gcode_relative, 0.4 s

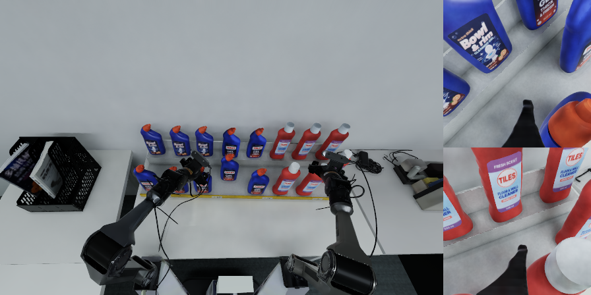R 355 -443 264, 72 -33 -61, -42 -91 0, 73. L 370 92 228, 65 -34 -68, -65 -71 -27, 65. Camera -71 30 947, 62 -4 -79, -2 -100 3

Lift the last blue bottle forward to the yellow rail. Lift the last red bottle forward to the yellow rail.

T1 G91 G1 X2.6 Y-36.5 Z53.6 A-1.2 B-1.5 C-2.6 S73.8
T2 G91 G1 X19.7 Y-51.7 Z33.4 A-2.4 B-2.5 C-2.2 S65.7
